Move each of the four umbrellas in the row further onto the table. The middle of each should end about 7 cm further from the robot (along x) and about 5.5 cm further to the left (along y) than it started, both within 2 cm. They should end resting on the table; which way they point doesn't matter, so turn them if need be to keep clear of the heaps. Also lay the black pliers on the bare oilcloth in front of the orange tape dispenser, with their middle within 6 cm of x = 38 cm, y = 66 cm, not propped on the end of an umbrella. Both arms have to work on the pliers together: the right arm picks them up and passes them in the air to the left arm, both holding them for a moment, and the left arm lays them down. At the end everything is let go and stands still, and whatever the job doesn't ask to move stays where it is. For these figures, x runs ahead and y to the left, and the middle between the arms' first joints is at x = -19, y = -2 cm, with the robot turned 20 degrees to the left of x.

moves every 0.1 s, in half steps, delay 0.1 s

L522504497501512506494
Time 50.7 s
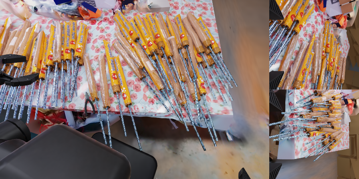C566 R601631241502559581600501497108e546643159 L397631334559557557569502428108e364637230

L542510494503522514494
L565518490505534521486
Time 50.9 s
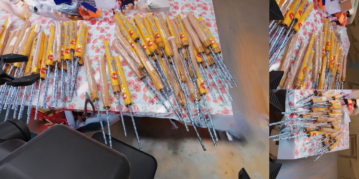C566 R601631241502559581600501497108e546643159 L400631334560558555565504424107e363636231

L581520488506542525488
L589524484505546528482
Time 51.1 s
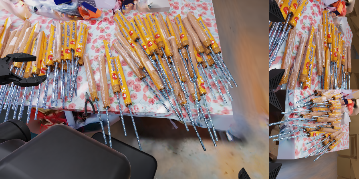C566 R601631241502559581600501497108e546643159 L407633333562562549554512417099e360633232

L589526484505548528487
L590528479505548528484
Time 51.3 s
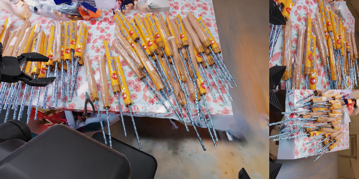C566 R601631241502559581600501497108e546643159 L416635332562567540538518409089e356629237

L589530477505548528489
L590532473505548528485
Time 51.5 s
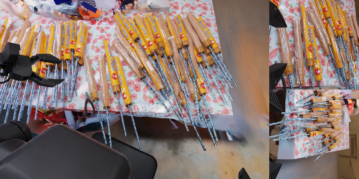C566 R601631241502559581600501497108e546643159 L425638330562573530519523405080e352625244

L590534471507546527489
L589536469507546527486
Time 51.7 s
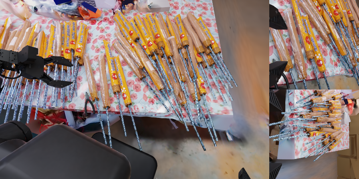C566 R601631241502559581600501497108e546643159 L435641328558578522501527404072e349619253

L588538465505548528490
L588540463507548529487
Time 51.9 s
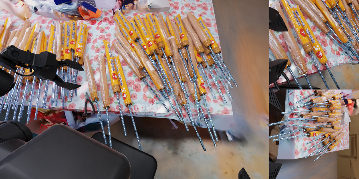C566 R601631241502559581600501497108e546643159 L444644325553583515482528406065e348611264

L587542461507548529491
L585544460505548530488
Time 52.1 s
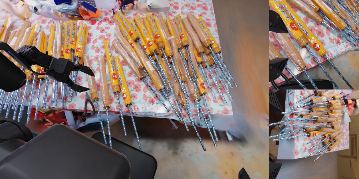C566 R601631241502559581600501497108e546643159 L454648321547588509463528412058e350599279

L583546460505546530492
L581548461507546529489
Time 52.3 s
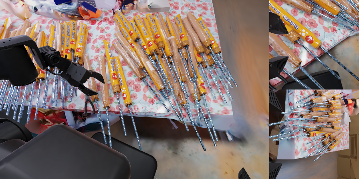C566 R601631241502559581600501497108e546643159 L463653316539592503445525420051e359583295

L582550457507546529493
L585552452507546529491
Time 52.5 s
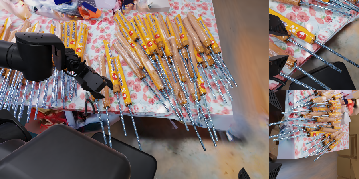C566 R601631241502559581600501497108e546643159 L472658312529596500430521431046e375568307

L590554448507548527494
L588554449506546525492
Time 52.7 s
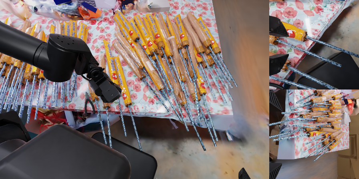C566 R601631241502559581600501497108e546643159 L480663307518598499418515445041e395562315

L584552450506542523494
L566542459504532517495
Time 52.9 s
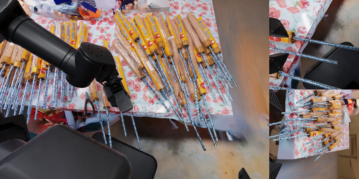C566 R601631241502559581600501497108e546643159 L489668302509600499409507460037e414561319

L550532469503524514500
L525516485502512508500
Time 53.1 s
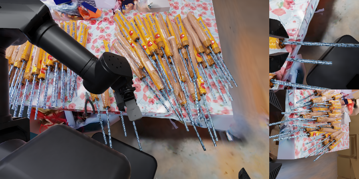C566 R601631241502559581600501497108e546643159 L495672298502600500405502470034e427562319

L511504495
hold
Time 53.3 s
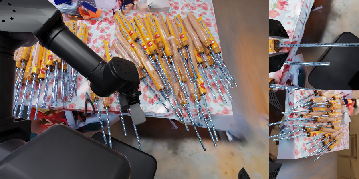C566 R601631241502559581600501497108e546643159 L497674296500600500404500474033e432563319

hold
hold
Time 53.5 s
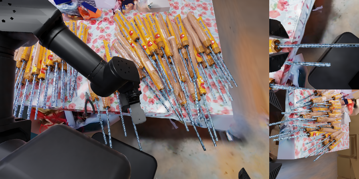C566 R601631241502559581600501497108e546643159 L497674297500600501404500473033e432563319

hold
L500520500
L498538500
L496548499
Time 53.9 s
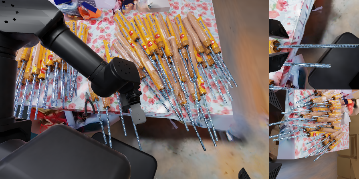C566 R601631241502559581600501497108e546643159 L498676297501600501404501474033e432564319

L496548501
L496540501e502538510
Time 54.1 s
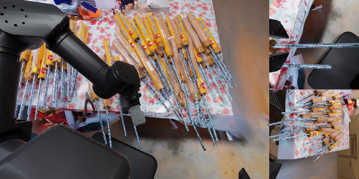C566 R601631241502559581600501497108e546643159 L497681297501600500403501474033e433567320

L498534500e500536508
L500518498496498501467
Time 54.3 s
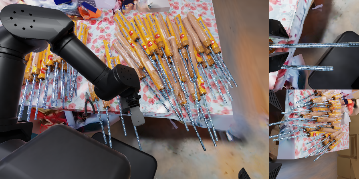C566 R601631241502559581600501497108e546643159 L497685297500600501403500474033e434571321

L500506500498498500467
L499502502500498500477
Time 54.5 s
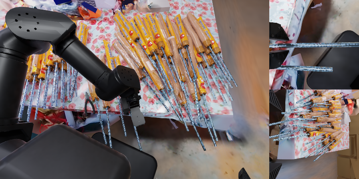C566 R601631241502559581600501497108e546643159 L497686296500600500403500474017e434573321

L499502502500500500490
L505502519500496500489
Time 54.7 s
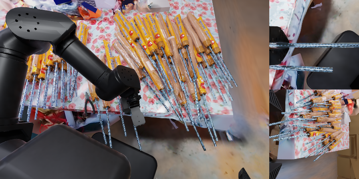C566 R601631241502559581600501497108e546643159 L497686296500600500404500474012e434573321

L509500537500492500489e487516505
L517502558502488500490e485520506
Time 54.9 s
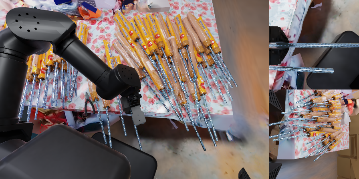C566 R601631241502559581600501497108e546643159 L498686298500600499404500473012e434573321

L521502567500486500490
L523502573502486500490
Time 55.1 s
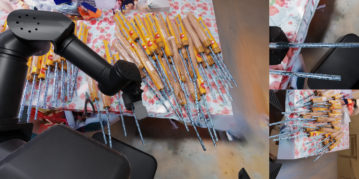C566 R601631241502559581600501497108e546643159 L500686304500600499405499469012e433575322

L521502573502486500490
L515502558500488500490
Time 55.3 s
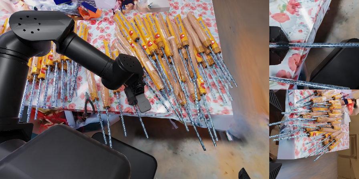C566 R601631241502559581600501497108e546643159 L502686311500600499407500464012e433576322

L512502547502490500490
L506502523
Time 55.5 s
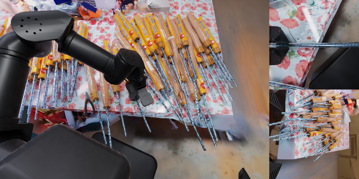C566 R601631241502559581600501497108e546643159 L504686317500600499408500460012e433577322

L502502508e497512503
Le494510501
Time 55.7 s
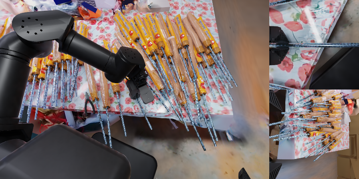C566 R601631241502559581600501497108e546643159 L504686318500600500409500459012e433578322

hold
hold
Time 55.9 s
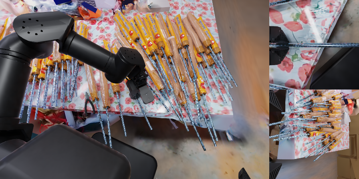C566 R601631241502559581600501497108e546643159 L504686318500600500409500459012e433579322

hold
L500500500500500500516
L500500500500500500516
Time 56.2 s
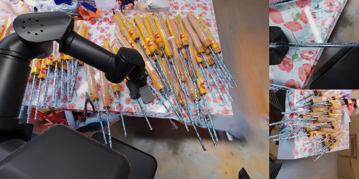C566 R601631241502559581600501497108e546643159 L504686318500600500409500459012e433579322

L500478500500500500514
L500458500500500500506
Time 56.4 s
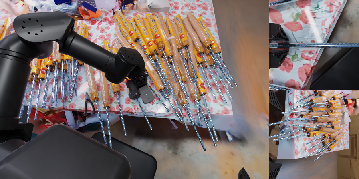C566 R601631241502559581600501497108e546643159 L504686318500600500409500459023e432578322

L492434485500504498500
L480422468500506500500
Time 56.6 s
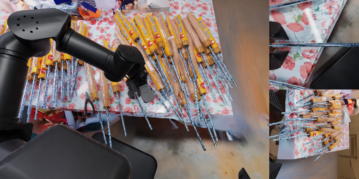C566 R601631241502559581600501497108e546643159 L504681318500600500408500460026e431575322

L459450434500512500500
L442484410501518498500e457484501
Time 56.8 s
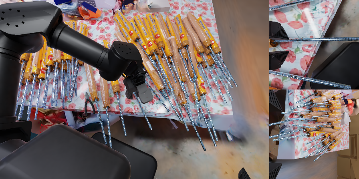C566 R601631241502559581600501497108e546643159 L501674314500600500408500462027e427571322

L431502400498518500505e464496503
L439502404498518500505
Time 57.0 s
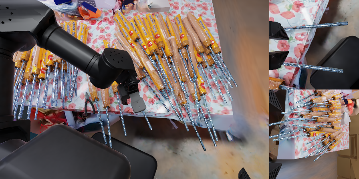C566 R601631241502559581600501497108e546643159 L494674304501600500405501468027e423569322

L455500427500514500500
L463500445500512500500
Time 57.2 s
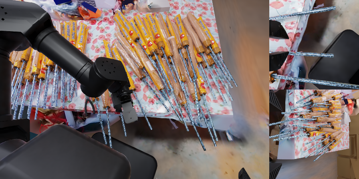C566 R601631241502559581600501497108e546643159 L489674295501600500404501473030e421569322

L483498473
L493498489
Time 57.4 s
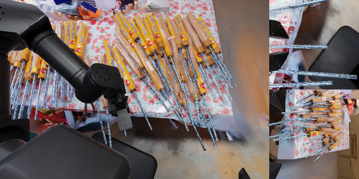C566 R601631241502559581600501497108e546643159 L486674291501600500403501476031e420569322

hold
hold
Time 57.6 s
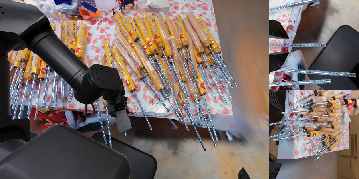C566 R601631241502559581600501497108e546643159 L485674290501600500403501477031e420568322

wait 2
L500518502
L501538504500498502500
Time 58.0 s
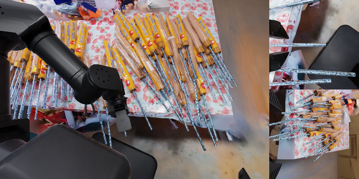C566 R601631241502559581600501497108e546643159 L485674290501600500403501477031e420569322

L497548503
L498546500
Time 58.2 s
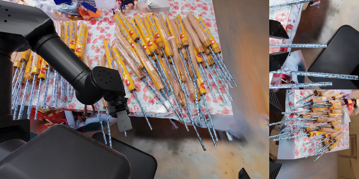C566 R601631241502559581600501497108e546643159 L486678291501600500403501476031e422571322

L498540499
L498534499
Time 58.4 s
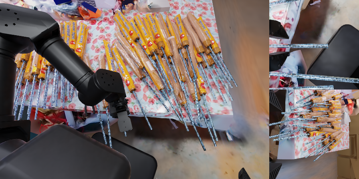C566 R601631241502559581600501497108e546643159 L485682291500600500403501476031e423573323

L498520500500500502469
L498508500500500502469
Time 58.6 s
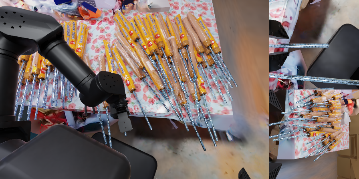C566 R601631241502559581600501497108e546643159 L485685291500600500403500476027e424575323

L500504500500502500479
L500504500500500500489
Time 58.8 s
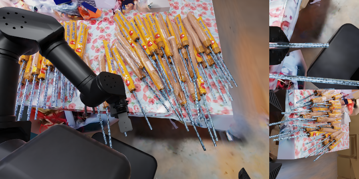C566 R601631241502559581600501497108e546643159 L485686291500600500403500476012e424575323

L506504515500496500489
L512502530500494500489
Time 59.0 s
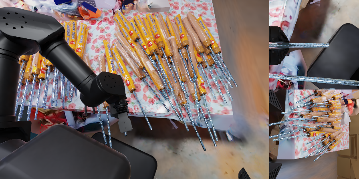C566 R601631241502559581600501497108e546643159 L486686291500600500403500476012e424575323

L517502549500490500490
L522502561500486500490
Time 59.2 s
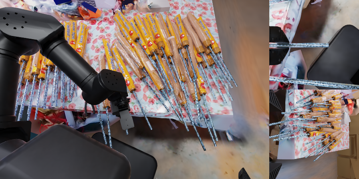C566 R601631241502559581600501497108e546643159 L487686294500600500404500473012e424575323

L524502568502484500490
L525500566500486500490
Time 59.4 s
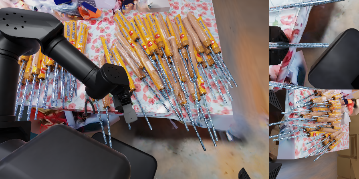C566 R601631241502559581600501497108e546643159 L489686301500600500405500469012e424576323

L524500564500486500490
L524502562502484500490
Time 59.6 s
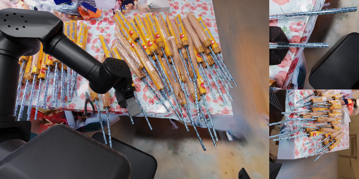C566 R601631241502559581600501497108e546643159 L492686307500600500407500464012e424576323

L518502547500488500490
L517500533500492500490
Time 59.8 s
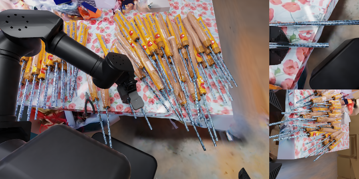C566 R601631241502559581600501497108e546643159 L494686313500600500409500459012e424577323

L508500516
L503502503
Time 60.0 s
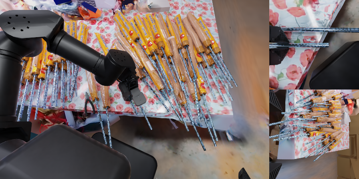C566 R601631241502559581600501497108e546643159 L495686316500600500410500457012e425578323

hold
hold
